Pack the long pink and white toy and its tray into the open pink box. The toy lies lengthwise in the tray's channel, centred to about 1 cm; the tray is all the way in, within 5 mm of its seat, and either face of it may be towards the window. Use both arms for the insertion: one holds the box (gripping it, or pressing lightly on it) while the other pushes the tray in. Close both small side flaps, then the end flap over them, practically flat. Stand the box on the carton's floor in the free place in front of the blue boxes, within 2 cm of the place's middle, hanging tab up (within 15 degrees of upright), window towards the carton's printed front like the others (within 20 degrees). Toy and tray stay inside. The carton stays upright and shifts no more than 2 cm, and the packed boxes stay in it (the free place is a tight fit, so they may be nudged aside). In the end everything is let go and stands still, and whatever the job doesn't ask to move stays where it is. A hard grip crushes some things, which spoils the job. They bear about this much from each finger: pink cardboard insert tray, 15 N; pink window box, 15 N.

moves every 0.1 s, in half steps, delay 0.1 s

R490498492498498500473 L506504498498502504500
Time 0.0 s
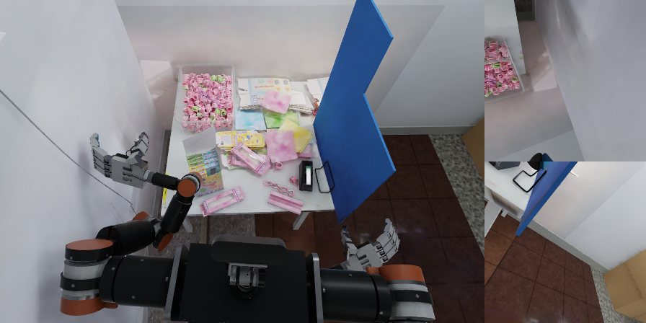C559 R630790342504563577400500505141e629783255 L397712398504538593405531491145e424765324

R481496487496496500472 L514508497496504506500
R479494485498494500506 L516510497496506506500e468506509
R479494483498494500500e478494461 L516510495496506506500e461504516
R477496483496496500500e472492453 L516504497498506508500
R481498481494498500500 L516508497496506508500
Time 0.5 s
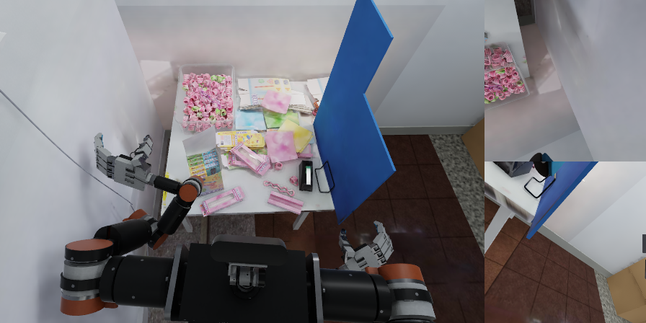C559 R625789338500565576400500500110e627782249 L401714397506540591403526495145e419766325

R479496483496496500500 L516510495496506508500
R481496487498494500500 L514508495496504506500e473500513
R479496489498494500473e485492471 L514510497496504506500e469496517
R477496487496494500473e479490467 L518506497498506508500
R477496485494496500500 L518510495496506508500
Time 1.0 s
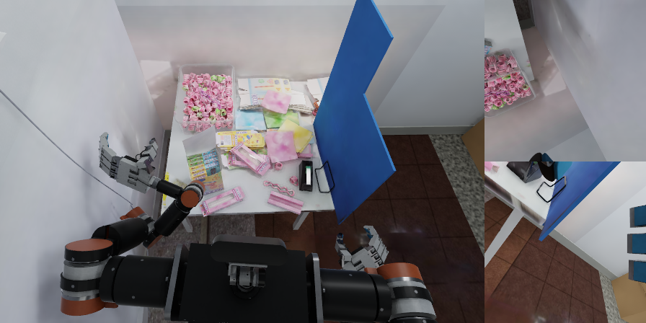C559 R619788334497567574400500496082e624780243 L405716397507544590402519499144e414767325

R475494487496494500500 L518510495494506508500
R475496487496494500500 L520512495494506508500e480502503
R477496487496494498500 L520512495496508508500e476500507
R484496491e489492480 L514506497498506508500
R480498497496494500496e489492480 L514508497496504508500
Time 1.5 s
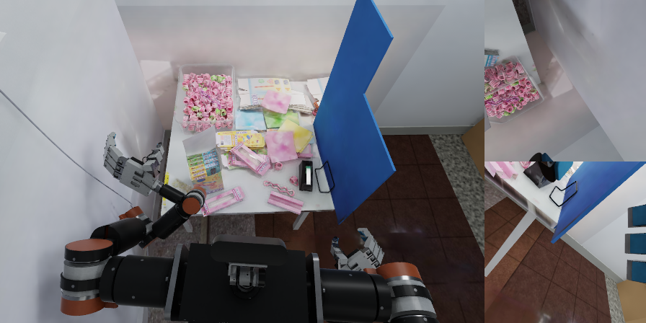C559 R613786331494570571400501491081e622778239 L410719395509548587401511504144e410768325

R476498499492492498500 L518510495494506508500
R474496499492490498500 L520512495494508508500
R472496499494490498500 L520512495496506508500e484500503
R472496499494490496500 L520512495496506508500e484498507
R474496499492490496500 L520508495496508510500
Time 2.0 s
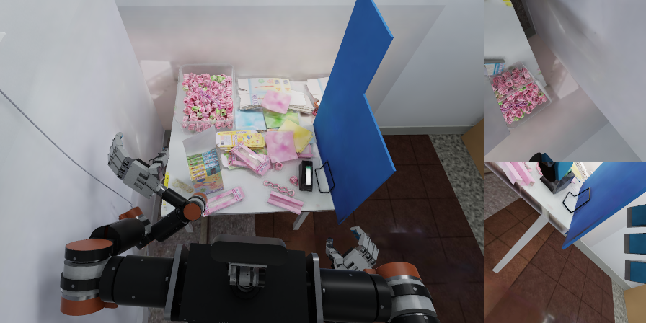C559 R606786331490575566402502483079e621777236 L415722394510552585401504510144e408769324

R484498501496494500500 L510506498496504506500
R484498503496496500494 L512508497496504506500
R476498505494492496494 L518510495496506508500
R472496507494490498500 L520512495496506508500
R474498507494490498500 L520512495494508508500
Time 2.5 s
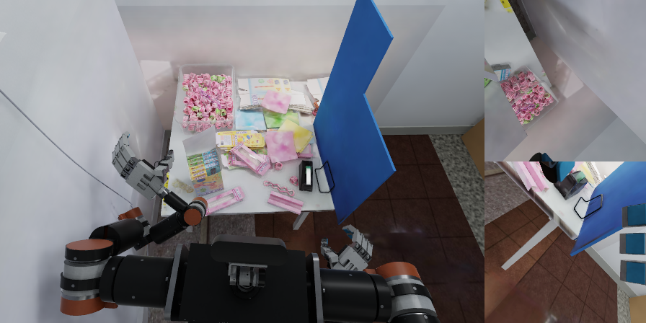C559 R600785331487579560403502475071e621777235 L419724393511555583401497515144e406770323

R474498507494490498500 L520514495494508510500e488498505
R474496507492490496500 L520512495496506508500e488496507
R474496507492492496494 L520510495496506508500
R474498507494492498494 L520514495494506510500
R472498507494490498500 L522514495494508510500
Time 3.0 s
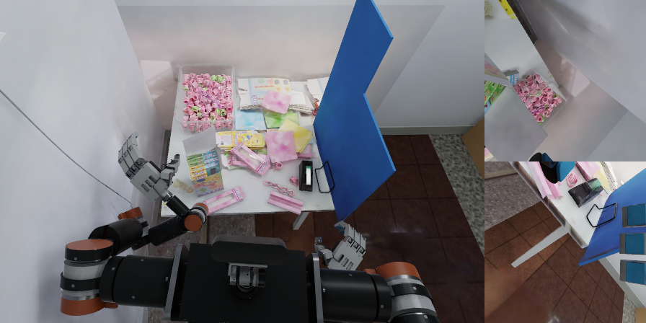C559 R593784333484583553406503467068e621777235 L425727392511560579403490522144e404771323

R474496507494490498500 L522514493496508508500
R474496507494490498500 L520514493496506508500
R474498507492490498500 L520514495494506508500
R484498505496494498500 L512508497496504506500
R484498507498496498495 L510510496496504506493e492496506
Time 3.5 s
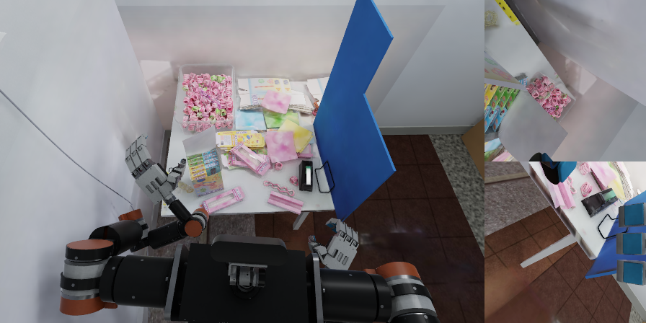C559 R587784335481586547409503458065e620777235 L430730391511564576406483528144e402772321

R478500511494492498495 L516514495496506508493e490498504
R475500513492490498500 L520514495496508508500
R476498511494490498500e499508516 L518516493494506508500
R474498511494490498500e499508516 L518514493494506508500
R475500513494490498500 L518514495496508508500
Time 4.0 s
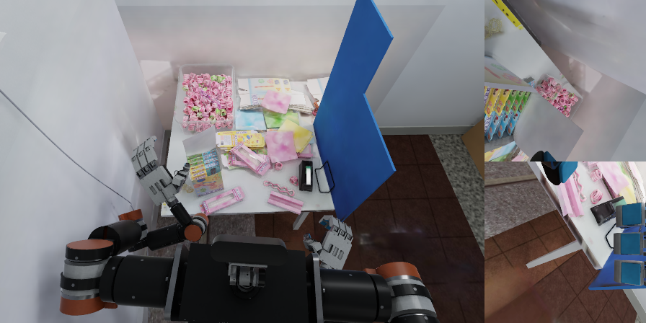C559 R580784338480590539413502450060e619778238 L435734389510568572409477535135e401772321

R486500509 L510510498498504506500
R486500509496496498495 L510512496496504506487
R481502515494492496495 L516516493494506508487
R479502519494492496500 L518518493494506510500
R481502519494492496500 L518518493496508510500e492498504
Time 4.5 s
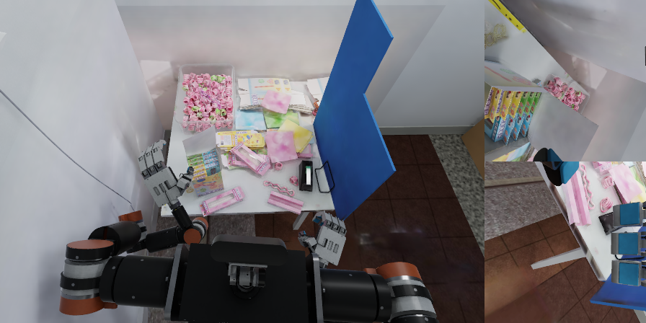C559 R576784341479592534417501445054e618779240 L438737388509571570413472540119e399773320

R479502517496492496500 L518518493496508508500e490496504
R481502517496492496500 L518514495496506508500
R483502519496492496500 L516516493494506508488
R485504521496494496500 L516518493494506508488
R485506523496494494500e497510532 L516518493496506508500
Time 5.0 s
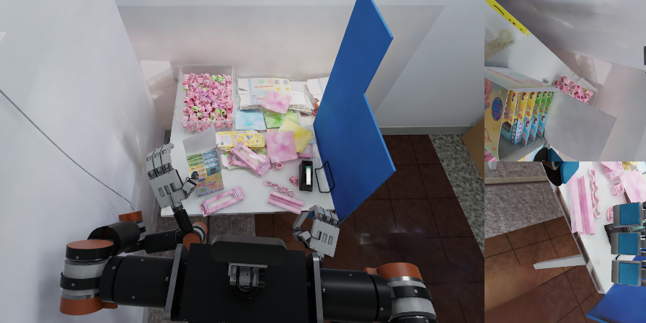C559 R570785346481594528421502439054e616780244 L443741386508574566418467547111e398773320

R485504523498494494500e501512534 L516520493494506510500
R483504523498492494500 L518520493494508510500
R483506523498492494500 L518520493496508508500
R491502514 L510512496498504504500
R493502516498498496500 L508510496496504504488
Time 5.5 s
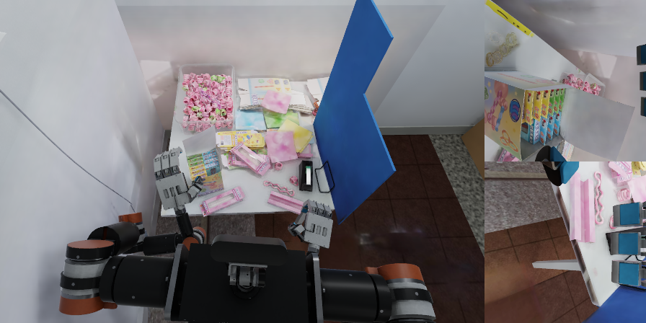C559 R566786351484596524425504434054e615782251 L448746385506577563424463553107e396774319

R491506522496496494500 L512516493496504508488
R489506525498494496500e503508534 L514518493496506508500
R489508525498494496500e506508536 L514516493496506508500
R487506525498494494500 L514516493496506508500
R487506525498494494500 L514518493494506506500e498496506
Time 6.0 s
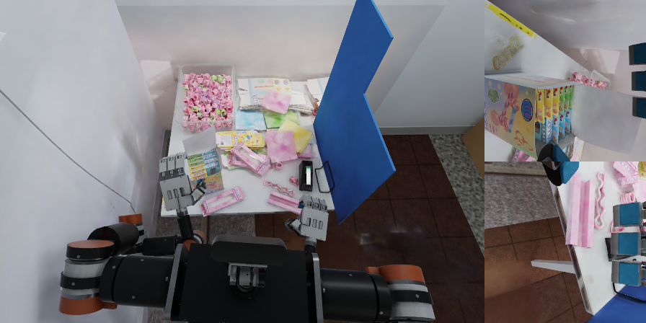C559 R564788357488597521429506430054e614784257 L451749383504580560429460558093e395774318

R489508525498494496500 L514518493494504506500e498496506
R493504516 L510508498498504506500
R493504516498498496495e503504530 L510510496498504506488
R491506522498496494495e506504538 L512516493496504506488
R489504525498494494500 L514520491496506506500
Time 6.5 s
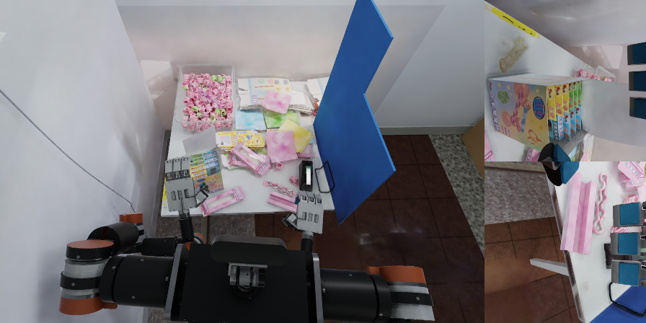C559 R561790362491598518432507427051e614785263 L454753382501582557434458562084e395774319

R489508525498494496500 L512518491496506508500
R487508525498494496500 L512518493496506508500
R489506525498494494500 L514518493496506506500
R489506525498494496500e504500538 L512520491496504508500
R493506518e508500536 L510516494496504506500
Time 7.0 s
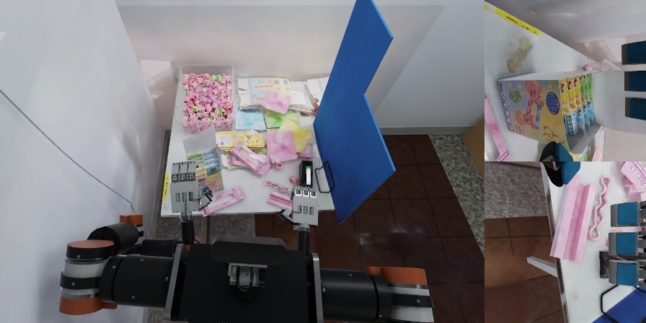C559 R558792369494599515436508423049e613785270 L458758380499584555441455567080e394775318

R491504520498496496500 L508514492496502502496
R489506523498494494500 L506518490496500502500
R489506525498494494500 L505520488496500502500
R489508525498496494500 L505520488496500502500
R487506525498496496500 L506520490496502502500
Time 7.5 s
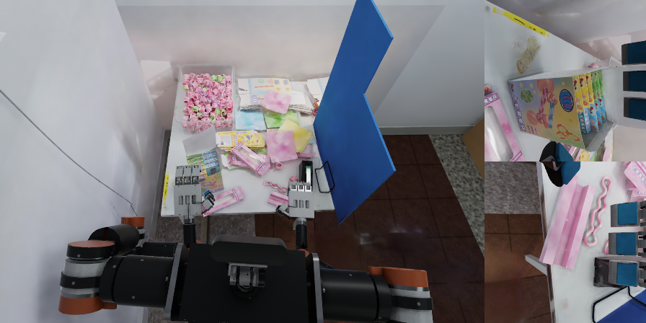C559 R555794375498599513440509420049e614785278 L460762377497585552443456569078e395776316

R489506525498494496500e506494542 L506520490496502502500
R489506527498494494500e510494544 L505522488494500504500
R493504520498496494500 L504516490
R491504518498496496500 L501516488496500500500
R489506523498494496500 L501522486496498498500
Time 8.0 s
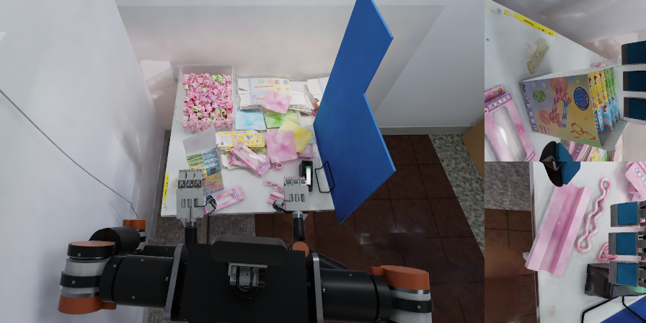C559 R552796380502599510445510417049e614783286 L461767375495587549444457571078e395777313

R489506525498494496500 L501524484496498500500
R489506525498496496500e504490538 L499524484496498500500
R489506525498494494500e504488542 L499524484494498500500
R489506527498494494500 L501524484494498500500
R489506525498496494500 L501524484496498498500
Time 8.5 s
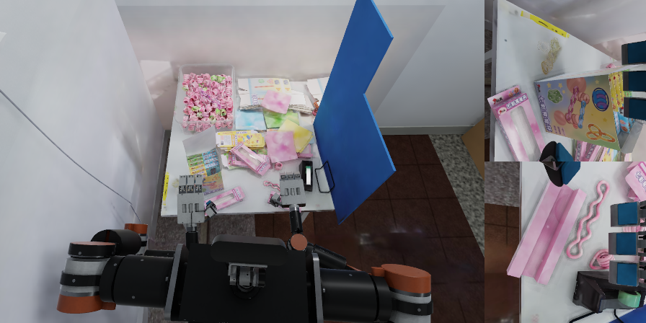C559 R549798387506599508450510414049e614781294 L461773371495589545443461572078e396779309

R491504518498496496500 L499518488
R491504518498496496494 L499518488496498500500
R489506523498494496494e504486536 L499520486494496500500
R487506525498494496500e506484540 L501522486494496500500
R491506526500494494500 L501522486
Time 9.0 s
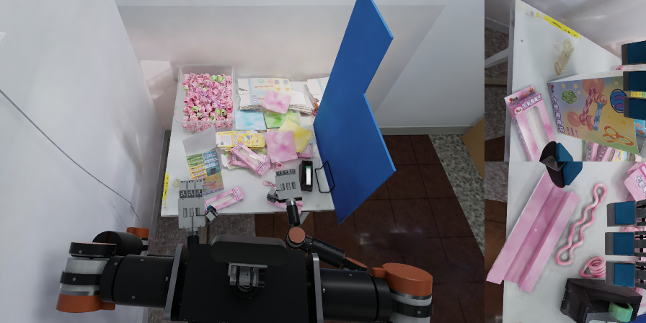C559 R546800392510599506454510412042e613778300 L461779367495591541441464572078e398780305

R489506527498494494500 L499522486496498500500
R489508525498496494500 L499522486494498500500
R487506525498494496500 L501522486494498498500
R491504518498496496500e501484528 L500518490
R491504518498496496500e501482530 L500516494496498500500
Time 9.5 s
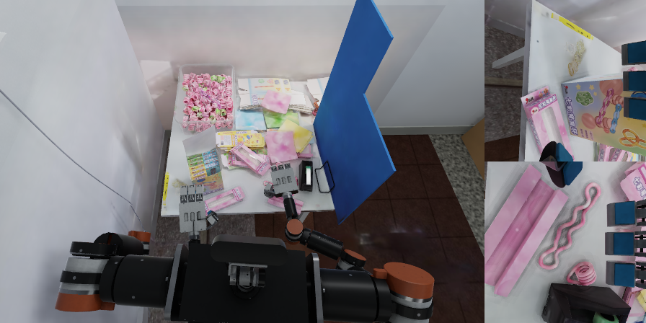C559 R543802399514599504459510409042e612775307 L462784364494593537439467572078e399781302

R489506525498494494500 L502518496494496500500
R489506527498494494500 L504520496494496500500
R489506525498494496500 L502522494494496498500e507506478
R489506525498496496500 L502522494494496498500e507506478
R489506525498496494500 L502522494492496500500
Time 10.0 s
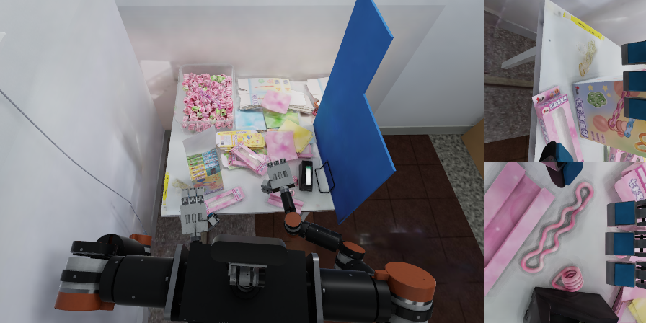C559 R541804405518598503464509407042e610771313 L462789362494594533437471572078e401782298

R487506523498494494500e493474530 L502520496494498500500
R491504518498496496500e499476528 L502516496496498500500
R498500510 L502520498494496500500
L504524500492496498500
L504522502490496498500
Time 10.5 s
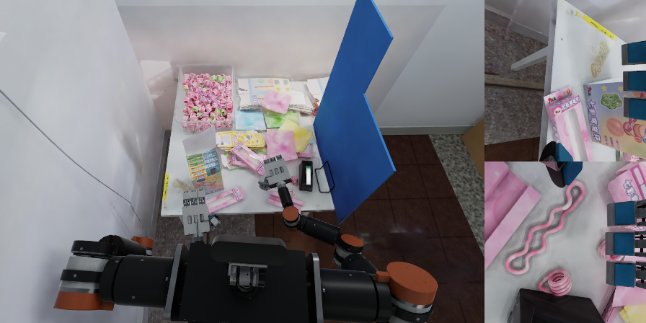C559 R539805409522598502467509406042e609766318 L463794362493596527435475572078e404782296

L504520502492496498500
Re509492512 L502520500494496498500
Re509490514 L502518500494496500500
L502514500494498500500
L502512500494498500500
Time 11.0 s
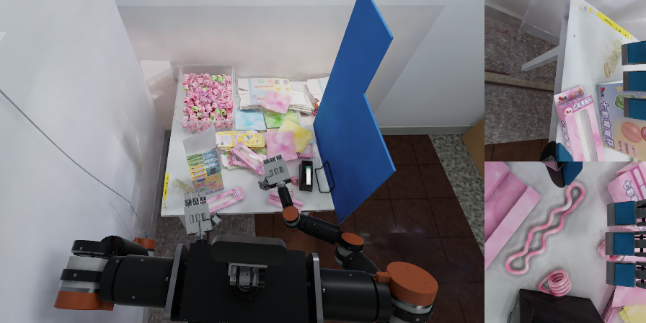C559 R539805409522598502467509406042e609765320 L464799362494598520432481571078e407782294

L502512500e507502484
L502512500496498500500e507502484
L500514498494496500500
L502510500
Re509490512 L502508500498498498500
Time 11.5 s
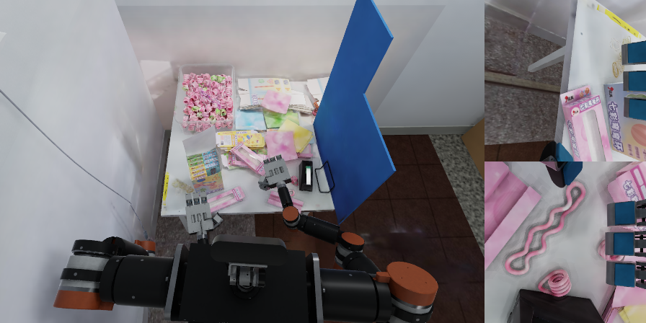C559 R539805409522598502467509406042e609765320 L464802362493598516431483570078e409782292

Re509488514 L500508500
L500508500496500500500
L500508500
L502506500498498500500
L500506500
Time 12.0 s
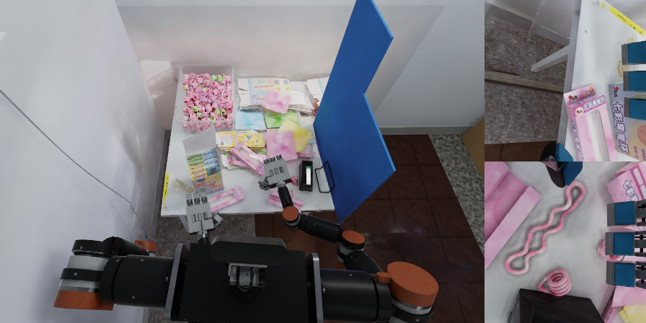C559 R539805409522598502467509406042e610764321 L465805362493599514430485570078e410782292

L500504500
L500504500498498500500
Re506490510 L500506498
Re507490512 L500506498498500500500
L500506500496500500500
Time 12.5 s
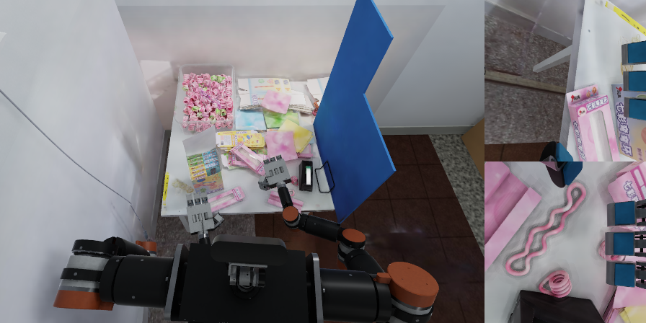C559 R539805409522598502467509406042e611763322 L465806362493599513429486569078e411782291

L502504500
L502504500
L500506500498498500500
L500506500
hold
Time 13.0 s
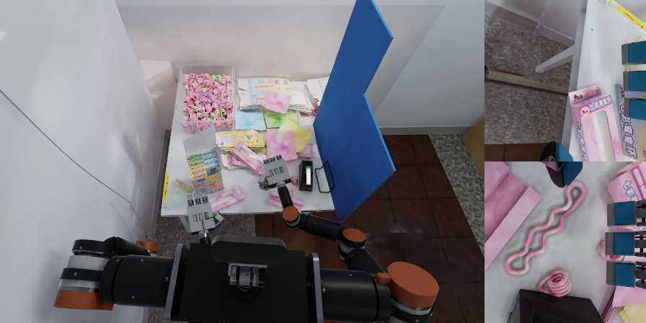C559 R539805409522598502467509406042e611763323 L465807362493599511429488569078e411782291

hold
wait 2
R502510502
R502520504
R504524504500502500500
R504522502500504500500
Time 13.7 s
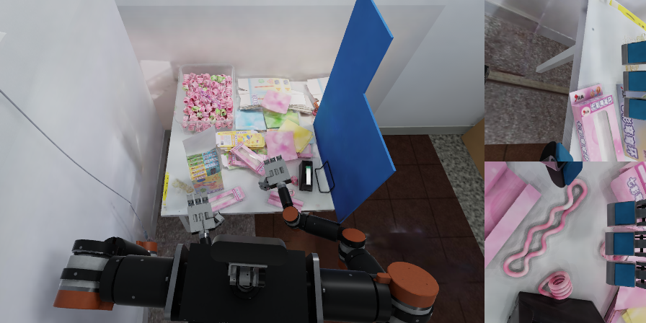C559 R539808410521598502467509406042e611763323 L465807362493599511429488569078e412782291

R502518502
R502516502
R502512502
R500510500
R500512500500502500500
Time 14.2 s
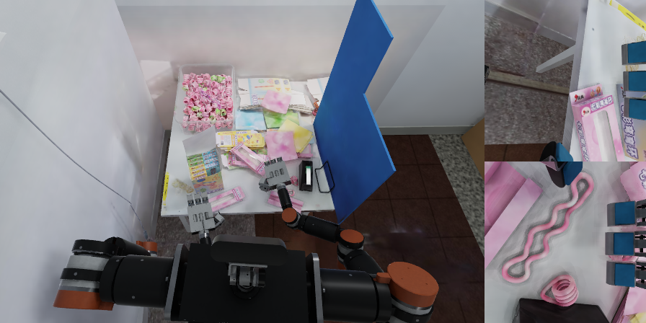C559 R540812410521598501465509407042e609763322 L465807362493599511429488569078e412782291

R500512500e496492508
R500510500e498490510
R502508502
R500508500
R500508500
